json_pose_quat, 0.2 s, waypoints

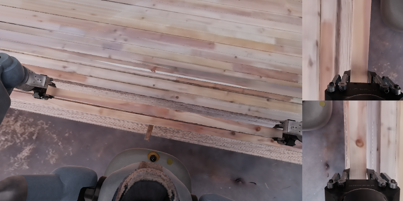R 321 -459 764, 9 0 -100, 100 0 9, 40. L 318 461 763, 10 -1 -100, -100 -1 -10, 40. Camera 140 8 1628, 25 5 -97, 19 -98 0
{"right": {"position": [0.321, -0.459, 0.764], "rotation": [0.032, 0.708, 0.705, 0.033], "gripper": 0.040}, "left": {"position": [0.318, 0.461, 0.763], "rotation": [0.030, -0.710, 0.703, -0.038], "gripper": 0.040}}

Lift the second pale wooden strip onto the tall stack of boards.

{"right": {"position": [0.360, -0.459, 0.798], "rotation": [0.028, 0.704, 0.709, 0.028], "gripper": 0.000}, "left": {"position": [0.357, 0.462, 0.798], "rotation": [0.031, -0.710, 0.702, -0.035], "gripper": 0.000}}
